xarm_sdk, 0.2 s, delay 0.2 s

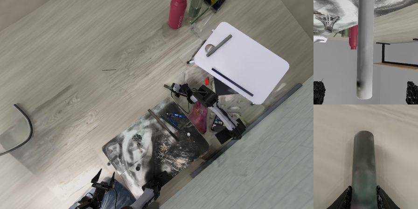R 500 -184 13, 70 40 -59, 49 -87 0, 24. L 258 488 408, 60 -67 -45, 74 67 -1, 78. Camera 374 56 1330, 6 -4 -100, -56 -83 0
right.set_servo_cartesian([499.8, -184.2, 13.3, -179.9, -53.7, 29.3])
right.set_gripper_position(217)
left.set_servo_cartesian([258.2, 487.8, 407.7, -178.7, 63.3, 133.3])
left.set_gripper_position(707)

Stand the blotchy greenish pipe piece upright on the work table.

right.set_servo_cartesian([511.0, -195.1, 52.6, -174.6, -51.6, 23.5])
right.set_gripper_position(0)
left.set_servo_cartesian([258.1, 487.8, 407.4, -178.7, 63.3, 133.3])
left.set_gripper_position(708)
